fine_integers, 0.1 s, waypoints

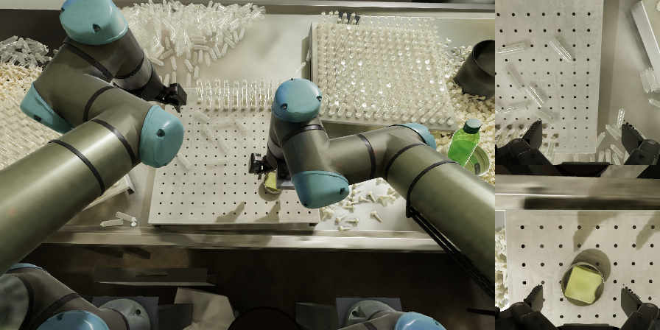R 363 -77 116, 1 0 -100, 0 100 0, 88. L 502 218 213, 24 0 -97, 0 100 0, 87. Camera 86 6 767, 43 -1 -90, 1 -100 1
36326,-7685,11609,-35,31324,-20,8760,50211,21781,21268,10,28944,3,8743

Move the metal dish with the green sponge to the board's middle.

36392,-7406,9068,-26,31322,-26,8760,50297,21773,21234,7,28907,23,8743
